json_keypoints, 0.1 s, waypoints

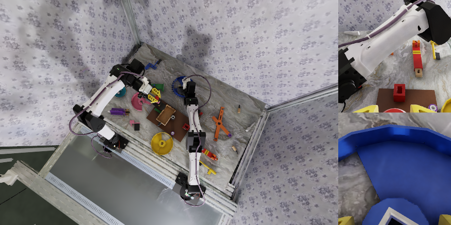R 590 67 21, 58 50 -64, 65 -76 -1, 55. L 330 119 308, -2 -97 -25, -100 3 -1, 19. Camera 168 -44 942, 20 11 -97, 50 -87 0
{"right": {"points": [519.9, 7.5, 98.3, 565.2, 95.9, 21.2, 613.8, 38.6, 20.6]}, "left": {"points": [332.9, 234.8, 338.0, 310.4, 119.2, 307.6, 349.7, 118.1, 308.2]}}

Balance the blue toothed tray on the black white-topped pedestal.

{"right": {"points": [521.8, 6.6, 99.1, 566.9, 95.4, 22.1, 616.0, 37.9, 21.8]}, "left": {"points": [332.8, 234.8, 338.0, 320.0, 118.8, 308.2, 340.0, 118.3, 308.3]}}
